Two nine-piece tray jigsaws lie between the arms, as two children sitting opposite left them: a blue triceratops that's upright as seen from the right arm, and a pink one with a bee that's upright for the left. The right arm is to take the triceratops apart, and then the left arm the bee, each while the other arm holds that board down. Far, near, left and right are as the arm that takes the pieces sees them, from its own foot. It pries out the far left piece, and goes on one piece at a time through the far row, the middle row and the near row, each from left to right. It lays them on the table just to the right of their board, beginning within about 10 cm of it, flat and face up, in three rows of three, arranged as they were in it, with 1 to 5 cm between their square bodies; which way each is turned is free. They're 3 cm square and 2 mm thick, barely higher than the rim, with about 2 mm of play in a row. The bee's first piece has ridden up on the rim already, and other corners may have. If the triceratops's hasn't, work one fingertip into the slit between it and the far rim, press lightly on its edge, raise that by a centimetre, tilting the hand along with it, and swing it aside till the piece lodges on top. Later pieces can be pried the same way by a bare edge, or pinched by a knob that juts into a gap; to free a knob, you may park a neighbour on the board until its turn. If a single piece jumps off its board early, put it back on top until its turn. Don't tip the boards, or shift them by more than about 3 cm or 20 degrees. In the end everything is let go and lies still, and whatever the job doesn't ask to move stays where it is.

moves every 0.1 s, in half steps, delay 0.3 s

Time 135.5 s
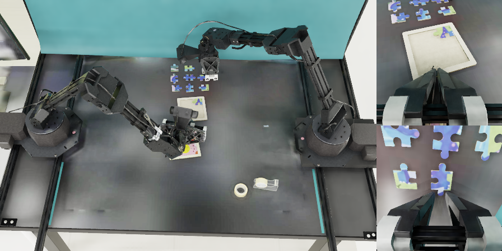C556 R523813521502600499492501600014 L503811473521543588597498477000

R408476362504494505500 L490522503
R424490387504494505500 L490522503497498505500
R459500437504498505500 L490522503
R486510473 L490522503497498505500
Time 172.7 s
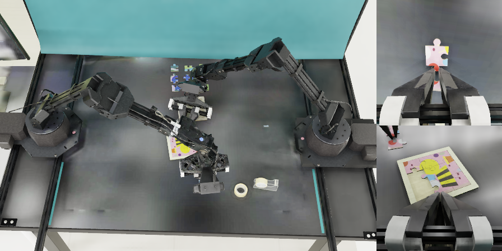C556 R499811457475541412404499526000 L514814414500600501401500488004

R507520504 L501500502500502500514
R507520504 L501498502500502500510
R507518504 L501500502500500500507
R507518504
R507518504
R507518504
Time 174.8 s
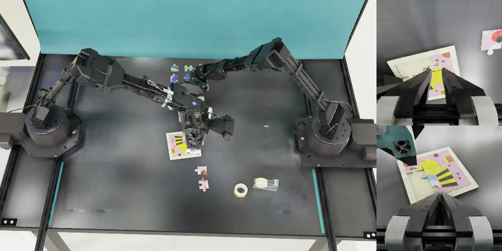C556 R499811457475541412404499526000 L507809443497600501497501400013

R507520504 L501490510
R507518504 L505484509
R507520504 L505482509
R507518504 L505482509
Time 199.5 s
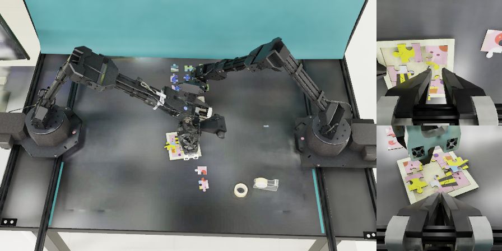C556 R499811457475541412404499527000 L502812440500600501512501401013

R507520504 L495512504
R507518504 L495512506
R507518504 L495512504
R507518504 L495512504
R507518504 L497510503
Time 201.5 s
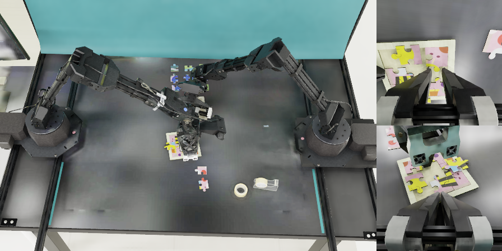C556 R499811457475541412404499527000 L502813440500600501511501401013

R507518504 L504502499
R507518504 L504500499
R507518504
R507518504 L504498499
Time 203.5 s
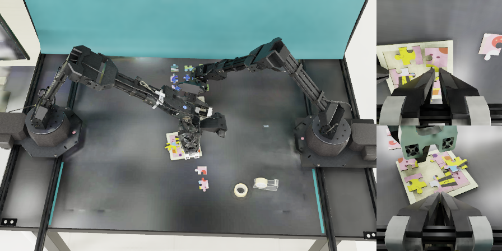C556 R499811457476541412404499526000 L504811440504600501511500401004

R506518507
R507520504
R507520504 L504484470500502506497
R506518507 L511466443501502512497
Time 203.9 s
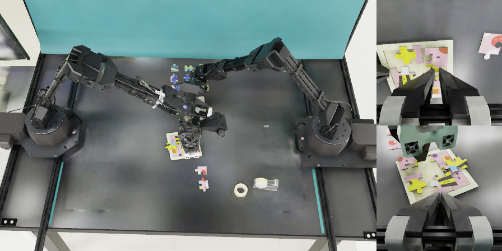C556 R499811457476541412404499526000 L504810440504600501511500401004

R507518504 L517472387501504510497
R506518505 L521494342500506508497
R506518505 L520520317500506506497
R506518505 L521532313502506506497
R507520504 L515546352502506506497
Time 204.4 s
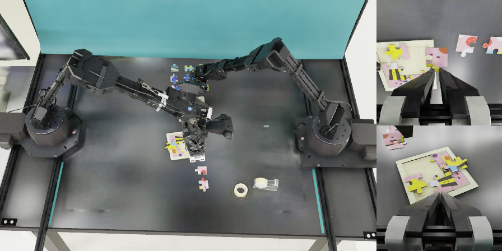C556 R499811457476541412404499526000 L508803429502600501512501401004

R506518505 L512554390502506506497
R506518507 L501554446
R506518505 L493552483
R507520504 L491544498
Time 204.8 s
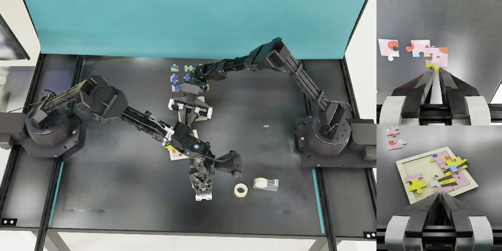C556 R499811457476541412404499526000 L512805400501600500509500400004

R507520504 L490542501
R507518504 L488538503504500505497
R506518505 L488534503504500505497
R506518507 L488530503504500505497
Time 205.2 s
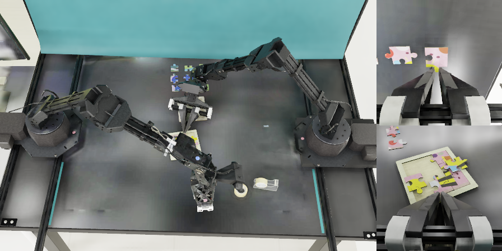C556 R499811457476541412404499526000 L513809395502600500509500400004

R507518504 L488530503504500505497
R506518505 L487530504502502508497
R507518504 L487528504502502508497
R506518505 L490522503
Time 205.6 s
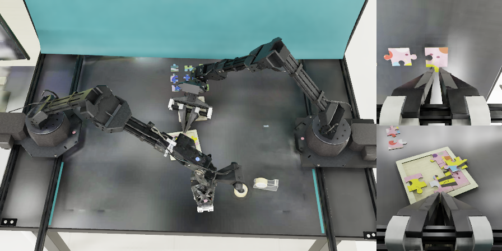C556 R499811457476541412404499526000 L513810395502600500509500400004

R506518505 L494512500
R506518505 L496506501
R506518507
R506518507
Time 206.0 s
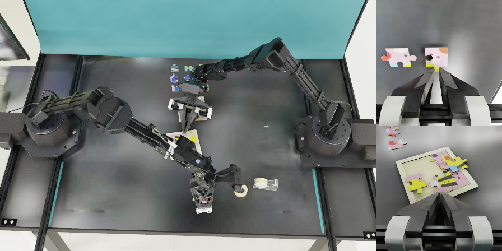C556 R499811457476541412404499526000 L512813395499600501509501400004

R507520504
R507520504
R506518505 L502498499501500498514
R506518505 L502498499501500498510
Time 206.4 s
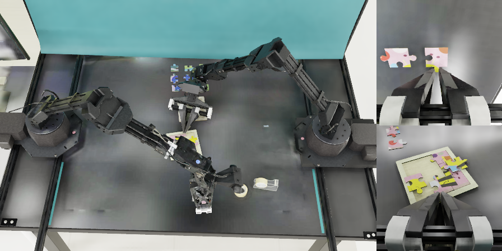C556 R499811457476541412404499526000 L511813395499600501509501400004

R506518507 L499500498500500500507
R507520504 L501498498
R507520504
R507518504
R507518504 L503486495499500496500
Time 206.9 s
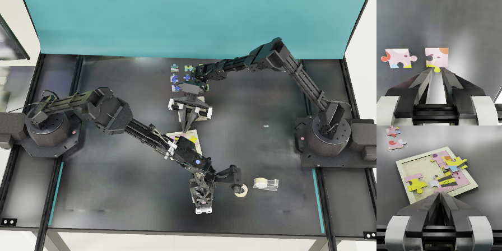C556 R499811457476541412404499526000 L511814396499600501509501400013

R506518505 L507472494498500494500
R506518507 L501460516499528498500
R506518505 L494448537500556500500
R507520504 L487444585499580498500
R506518505 L485448627497588497500
R507518504 L481462666497592497500
R506518507 L476470682497594497500
R507518504 L471484675499592496500
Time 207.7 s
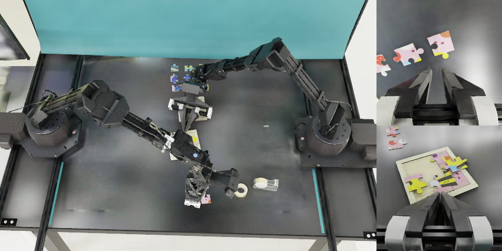C556 R499811457476541412404499526000 L508809402497600502468501405013

R507520504 L469490661499592496500
R506518505 L473500622499584496500
R506518505 L481504591497578497500
R507520504 L484512553499546498500
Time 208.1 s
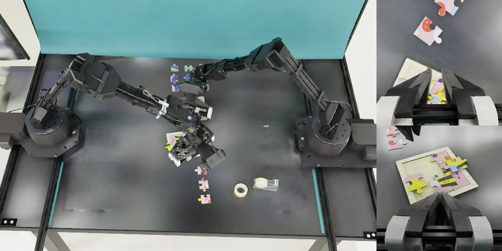C556 R499811457476541412404499526000 L503807431498600502419499442013

R507520504 L486518529499516498500
R506518505 L491510513
R507518504 L495502510
R507518504 L498494509
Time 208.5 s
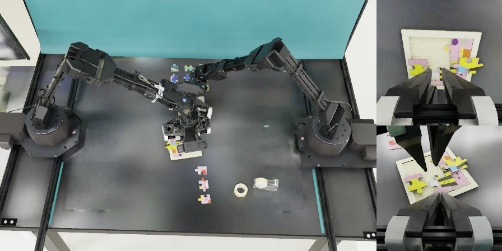C556 R499811457476541412404499526000 L500809446498600501402499480013

R507518504 L500494508
R506518505 L498494509
R507518504 L498494509
R506518507 L500492506
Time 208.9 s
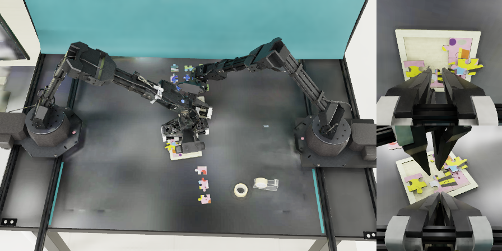C556 R499811457476541412404499526000 L499811446499600501402499480013

R506518505 L501494504
R506518505
R507520504
R506518507
R507518504
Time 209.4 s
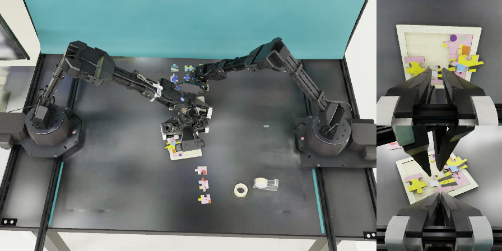C556 R499811457476541412404499526000 L499810447499600501402500480013

R506518507
R506518505
R506518505 L500508500
R507518504 L499516498
R506518505 L498518499
R507518504 L496522501
R508520506 L496522499
R506518505 L496524501
R506518505 L494522502
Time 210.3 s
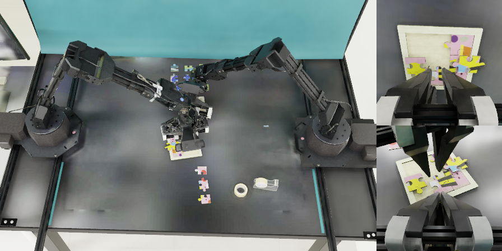C556 R499811457476541412404499526000 L499811447501600501402501480013

R506518507 L494520500
R506518507 L494520500
R506518505 L496520499
R506518505 L496520499
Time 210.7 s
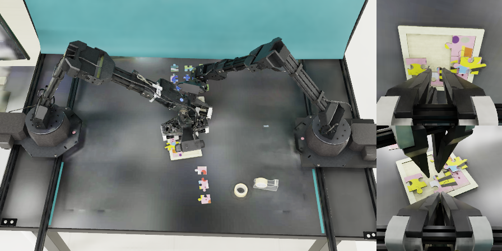C556 R499811457476541412404499526000 L499811447502600501402502480013

R506518507 L496514501
R506518507 L498508501
R507518504 L498504499
R507520504
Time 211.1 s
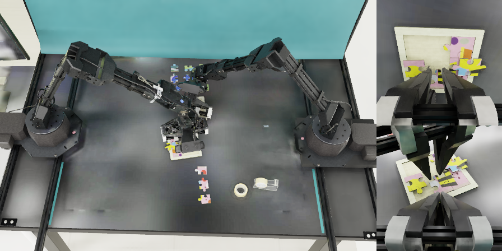C556 R499811457476541412404499526000 L499813447500600501402500480013

R506518505
R507518504
R506518505
R507518504
R506518505
R506518507 L501500502
R506518505 L501498502
R507518504 L501500502
R507518504
R506518507 L499502502500502500487
R506518505 L499502502500502500487
R506518505 L498502501501500502495
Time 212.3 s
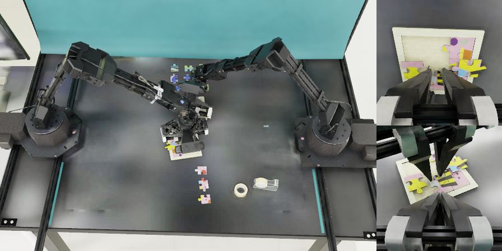C556 R499811457476541412404499526000 L499813447500600501402500480013

R507520504
R506518507
R506518505
R506518505 L500498500500500500497
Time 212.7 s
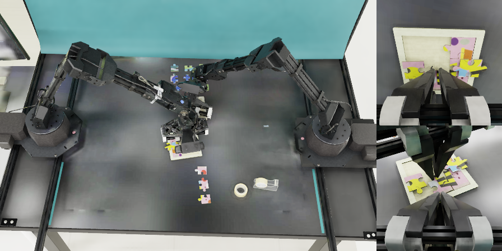C556 R499811457476541412404499526000 L499813447500600501402500480004

R506518505 L502492499
R507518504 L504490499499500498497
R507520504 L506486498
R507518504 L508480500498500494497
R507518504 L510474499500500492497
R507518504 L510474499500500492497
R507518504 L510474499498500492497
R506518507 L508474500498500494497
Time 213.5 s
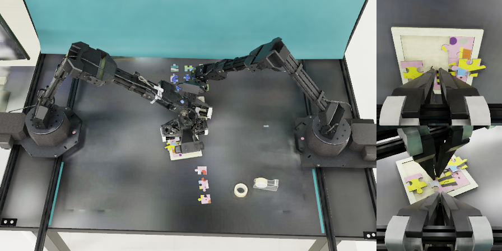C556 R499811457476541412404499526000 L498813447499600501402500480004

R507518504 L508474500498500494497
R506518507 L510474499500500492497
R506518507 L508476500500500492497
R506518507 L506480500
R508520506 L504486501
R506518505 L504490501
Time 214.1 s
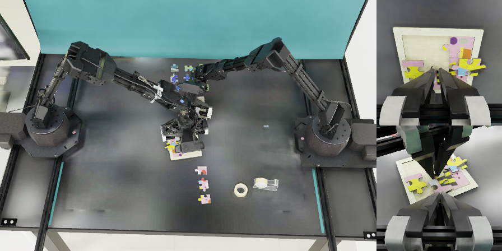C556 R499811457476541412404499526000 L499812447500600500402500480004

R507518504 L501496502
R507518504
R506518505
R506518507
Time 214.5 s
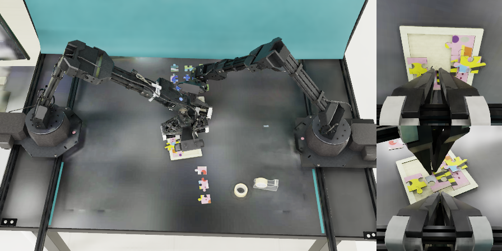C556 R499811457476541412404499526000 L500810447503600500402503481004

R507518504
R507520504
R507518504
R507518504 L501482466499504504497
R506518505 L501462433500508508497
R507518504 L509466374500514506497
R506518505 L513484328501520502497
R507518504 L508518333500522500497
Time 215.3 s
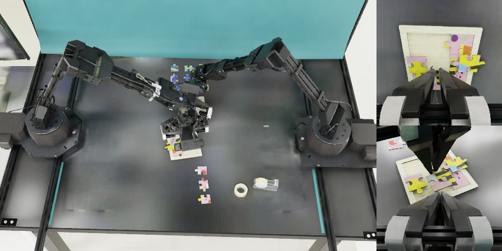C556 R499811457476541412404499526000 L499810447502600501402502481004

R506518505 L502544362501520502497
R506518505 L499548423501510502497
R506518507 L497544470
R507518504 L499534490
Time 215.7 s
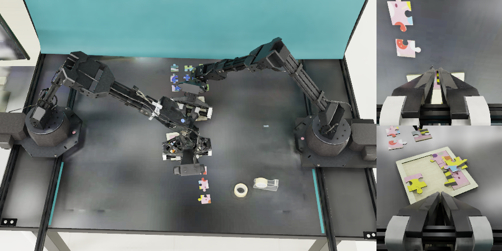C556 R499811457476541412404499526000 L500806421500600501400500491004

R507518504 L496532495
R507518504 L494524495
R506518507 L494522495
R507518504 L493518496
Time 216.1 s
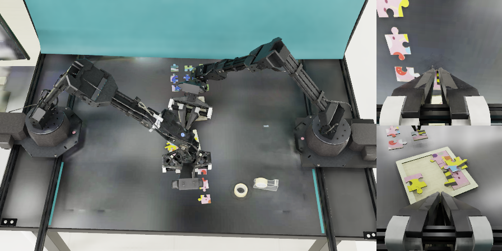C556 R499811457476541412404499526000 L501811415501600500400501493004

R506518505 L493518496
R507518504 L494516493
R506518505 L494516495
R506518505 L496512495
R506518507 L498506494
